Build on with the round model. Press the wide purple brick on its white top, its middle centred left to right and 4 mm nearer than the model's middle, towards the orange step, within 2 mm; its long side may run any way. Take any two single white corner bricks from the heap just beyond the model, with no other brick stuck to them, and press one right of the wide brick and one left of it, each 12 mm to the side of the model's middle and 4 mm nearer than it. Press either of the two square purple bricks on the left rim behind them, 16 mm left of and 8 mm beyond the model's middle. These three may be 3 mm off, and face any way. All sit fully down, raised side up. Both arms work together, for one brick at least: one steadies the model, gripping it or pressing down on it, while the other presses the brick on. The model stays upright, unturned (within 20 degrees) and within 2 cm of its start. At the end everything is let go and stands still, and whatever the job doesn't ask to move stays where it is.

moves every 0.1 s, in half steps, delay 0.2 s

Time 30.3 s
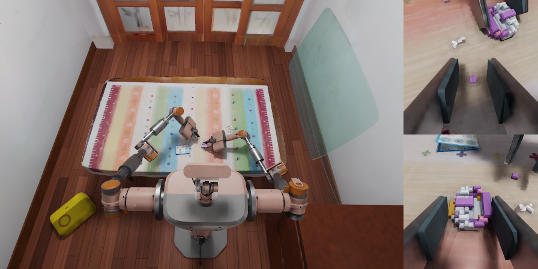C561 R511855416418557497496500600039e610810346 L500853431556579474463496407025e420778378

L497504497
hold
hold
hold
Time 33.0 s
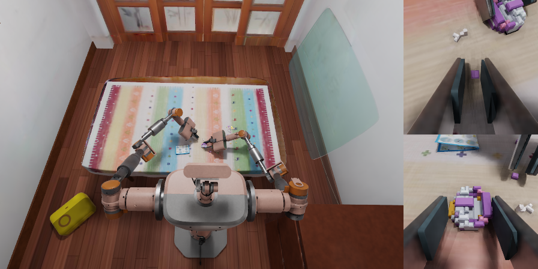C561 R511855416418557497496500600039e610810346 L499856431557579477465498406014e416778379

L501504498
L501504498502498501500
L500504500
L497504500
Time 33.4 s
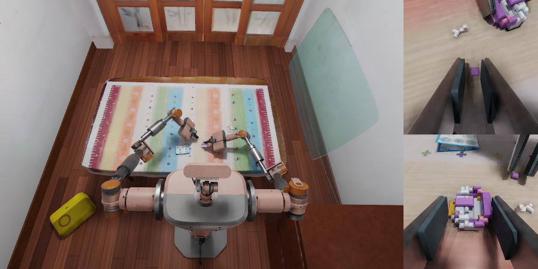C561 R511855416418557497496500600039e610810346 L498856432558579479466499406014e415779378

L497504500
L500504500
L500504500
L499504502
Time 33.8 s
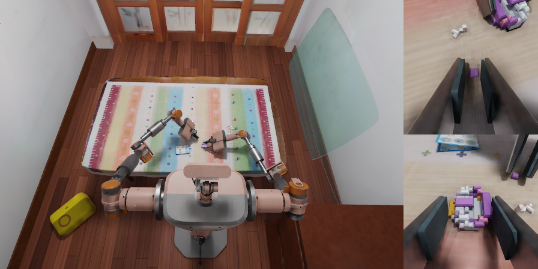C561 R511855416418557497496500600039e610810346 L498856431558579479467499406014e414779378

L500500500
hold
hold
hold
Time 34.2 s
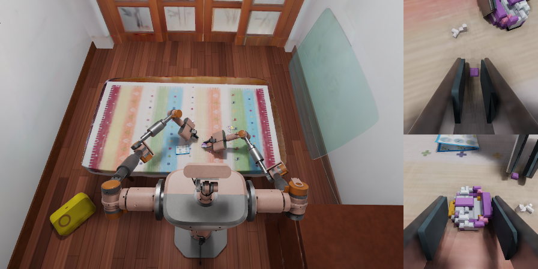C561 R511855416418557497496500600039e610810346 L498856431558579479467500406013e414779378

hold
L502496501497502500500
L502490501496504502500
L504488501496504502500
L506488499497504500500
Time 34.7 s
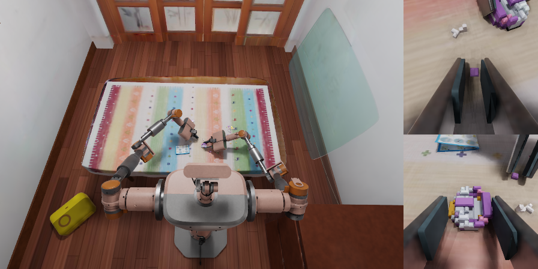C561 R511855416418557497496500600039e610810346 L498856431557579478466498406013e415778379

L503492500
L503496500
hold
hold
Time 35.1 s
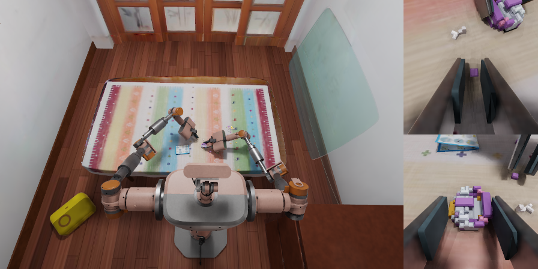C561 R511855416418557497496500600039e610810346 L498855432556579476464497407013e418776380

hold
L500500500
L498504499
L498504499501498498500
L500504500
L500504500
L500504500
L498504499503498500500
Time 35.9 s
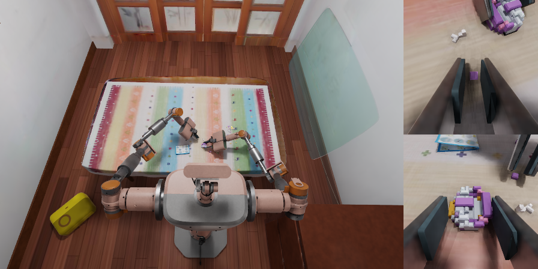C561 R511855416418557497496500600039e610810346 L499855431557579476465497406013e417777379

L498506499e483508496
L498504499
L500502500
L500504500503498500500
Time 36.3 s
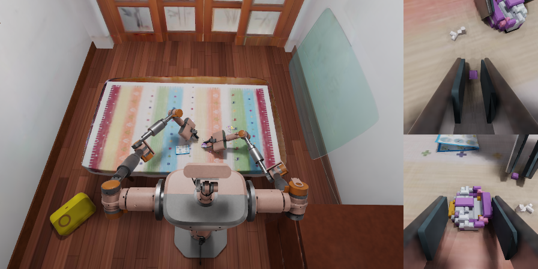C561 R511855416418557497496500600039e610810346 L499856431557579478466498406013e415778379

L500500500500500500500
L500500500500500500500
L502500501
hold
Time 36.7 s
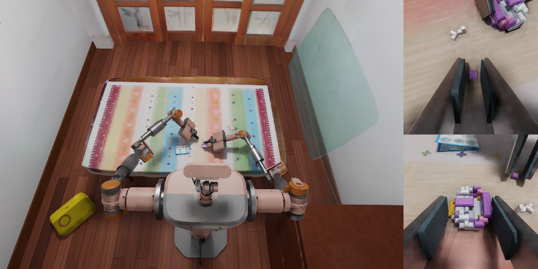C561 R511855416418557497496500600039e610810346 L499856431558579478466499406013e415778379

hold
hold
L500494500497502500500
L502488501496504502500
L502488504496504502500
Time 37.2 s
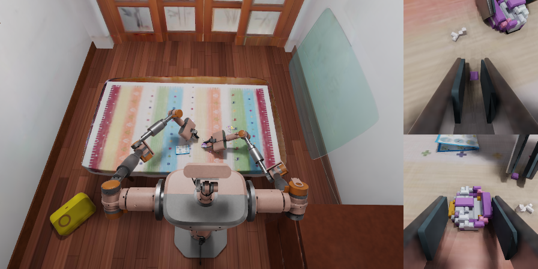C561 R511855416418557497496500600039e610810346 L499856431557579478466498406013e416777379

L504488501
L503492500
hold
hold
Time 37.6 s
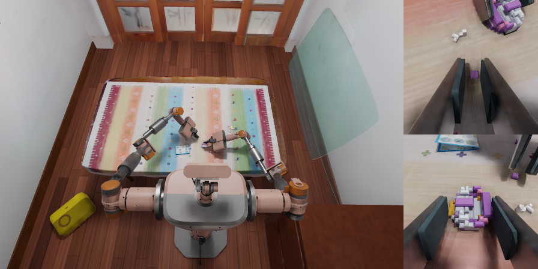C561 R511855416418557497496500600039e610810346 L499854431556579475464496407013e418775380

hold
L498502499
L498504499
L501506498
L500506500501498498500
Le488508496
hold
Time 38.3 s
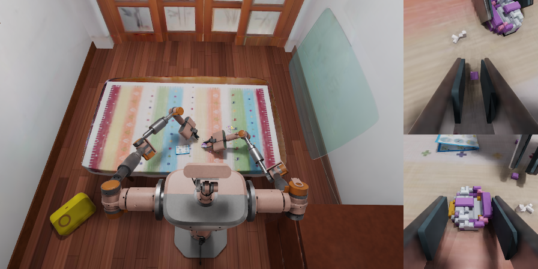C561 R511855416418557497496500600039e610810346 L499855431556579476464497407013e418775380

L500504500502498501500
L500506500
L498504499
L498504499501498498500
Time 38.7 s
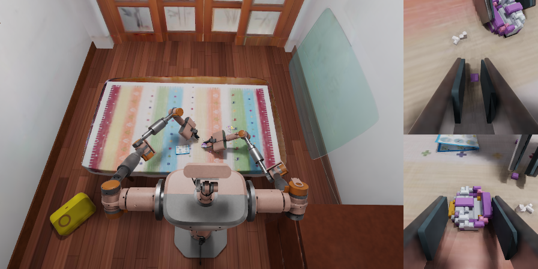C561 R511855416418557497496500600039e610810346 L499855431557579477465497406013e417776380

L500504500
L500504500
L500504500503500500500
L498506499
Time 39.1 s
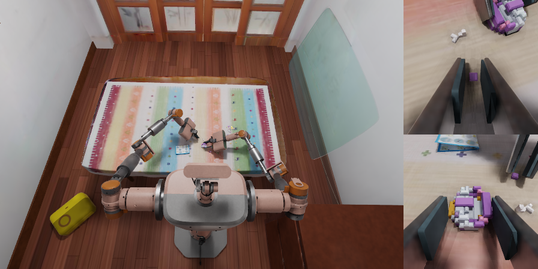C561 R511855416418557497496500600039e610810346 L499856431557579478466498406013e415778379

L498504499
L500504500501498498500
L500504500
L500504500502498501500
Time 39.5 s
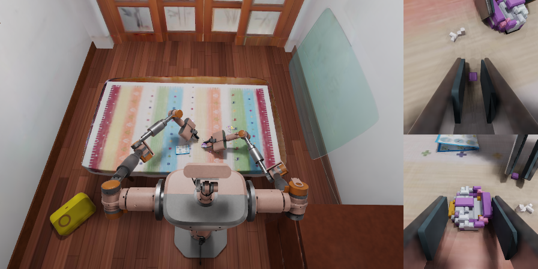C561 R511855416418557497496500600039e610810346 L499856431558579479466499406013e414778379

L500500500500500500500
L500500500500500500500
hold
hold
